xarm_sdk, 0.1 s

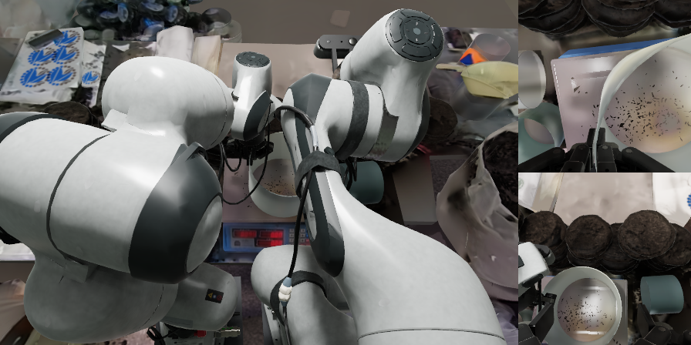R 348 -198 564, 47 1 -89, -2 -100 -2, 89. L 375 -26 322, -5 2 -100, -17 -98 -1, 6. Camera -109 -3 1092, 50 -5 -87, -6 -100 3
right.set_servo_cartesian([348.4, -197.7, 564.1, -178.5, -27.7, -1.8])
right.set_gripper_position(846)
left.set_servo_cartesian([375.1, -26.4, 322.2, -179.5, 3.3, -9.9])
left.set_gripper_position(55)

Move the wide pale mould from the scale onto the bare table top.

left.set_servo_cartesian([375.0, -26.3, 360.1, -179.7, 3.0, -9.8])
left.set_gripper_position(4)
